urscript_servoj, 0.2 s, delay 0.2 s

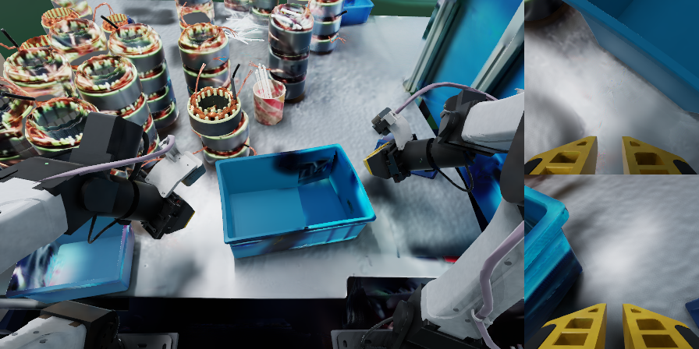R joints -22 99 54 -27 -44 -58, 358 -249 76, 47 57 -67, 71 -70 -9, 9. L joints -13 56 32 -35 18 25, 222 129 102, 40 -40 -82, -69 -73 2, 15. Camera -81 -1 569, 63 -2 -77, -2 -100 1
servoj([-0.3847, 1.7260, 0.9411, -0.4655, -0.7739, -1.0055]) # right
rq_move(231) # right
servoj([-0.2273, 0.9852, 0.5588, -0.6195, 0.3178, 0.4429]) # left
rq_move(215) # left

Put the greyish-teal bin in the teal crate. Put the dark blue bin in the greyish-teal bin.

servoj([-0.3984, 1.4653, 0.6118, 0.0530, -0.3727, -1.2562]) # right
rq_move(157) # right
servoj([-0.1441, 0.8305, 0.7063, -1.1086, -0.0229, -0.1365]) # left
rq_move(156) # left
